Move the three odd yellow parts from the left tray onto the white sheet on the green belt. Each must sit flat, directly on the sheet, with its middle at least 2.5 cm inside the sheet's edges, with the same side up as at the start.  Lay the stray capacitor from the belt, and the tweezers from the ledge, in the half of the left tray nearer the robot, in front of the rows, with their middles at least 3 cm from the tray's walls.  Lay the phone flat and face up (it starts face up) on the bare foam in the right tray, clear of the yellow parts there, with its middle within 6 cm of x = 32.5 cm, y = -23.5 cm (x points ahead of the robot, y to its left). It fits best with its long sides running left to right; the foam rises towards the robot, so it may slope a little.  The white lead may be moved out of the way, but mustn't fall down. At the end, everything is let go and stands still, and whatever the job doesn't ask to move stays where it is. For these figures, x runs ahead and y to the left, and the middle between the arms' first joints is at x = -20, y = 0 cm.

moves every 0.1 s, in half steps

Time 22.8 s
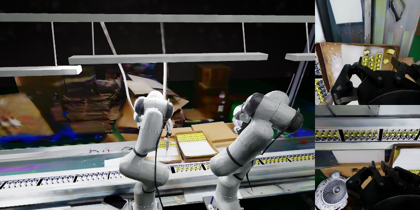C524 R659695533496597525401499489025e619586416 L481728576499600500488500599088e495605472

R505504505 L507498503
L506498501
R498498502
R496496501
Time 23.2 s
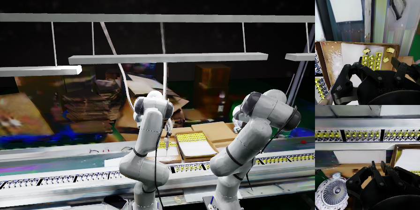C524 R660696533498597524401500489025e618585419 L482728576501600500488501599088e494605472

R496496499
R494496499
R494498497
R494498497
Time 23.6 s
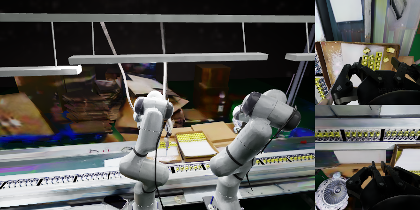C524 R660696533498597524401500490025e618585419 L482728576501600499488501599088e494606472

R494498497
R494498497
R494498497
R497508483500498500500
R500520467498496500500
R511544433492492499500
R520566402487488495500
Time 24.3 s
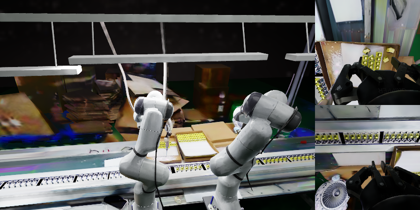C524 R660698531497597523400499490025e618585418 L482728577501600499488501599088e494606472

R530584375483482493500
R532594362481478492500
R533600358481476492500
R533604360481474492500
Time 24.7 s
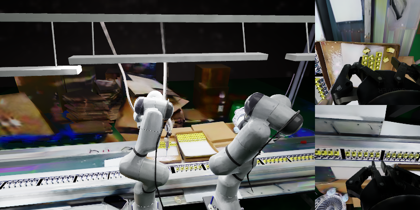C524 R664713510496599512401499483025e618586415 L482728577501600499488501599088e494606472

R533614368479474492500
R535628376476474489500
R539644389476472485500
R536612425478478486500
